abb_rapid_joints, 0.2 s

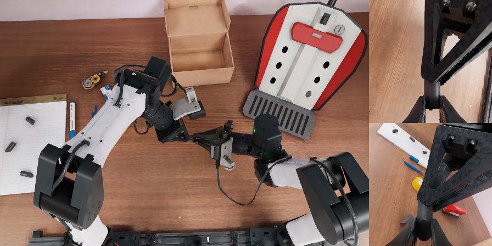R joints 17 96 21 56 -58 -57, 264 -14 132, 22 96 -16, 76 -7 64, 13. L joints -25 105 82 -67 36 44, 265 18 143, -24 -54 -80, -87 -24 43, 12. Camera 18 25 913, 35 -1 -94, -3 -100 0
T_ROB_R: MoveAbsJ [17.2,95.6,21.0,55.9,-58.2,-56.6], vmax, fine, tool0;
T_ROB_R: g_MoveTo 12.9;
T_ROB_L: MoveAbsJ [-25.0,104.8,81.8,-66.9,36.1,43.8], vmax, fine, tool0;
T_ROB_L: g_MoveTo 12.4;

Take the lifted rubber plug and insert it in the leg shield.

T_ROB_R: MoveAbsJ [17.2,95.5,21.1,55.4,-58.3,-56.4], vmax, fine, tool0;
T_ROB_R: g_MoveTo 5.9;
T_ROB_L: MoveAbsJ [-25.0,104.8,81.8,-66.9,36.0,43.9], vmax, fine, tool0;
T_ROB_L: g_MoveTo 34.4;
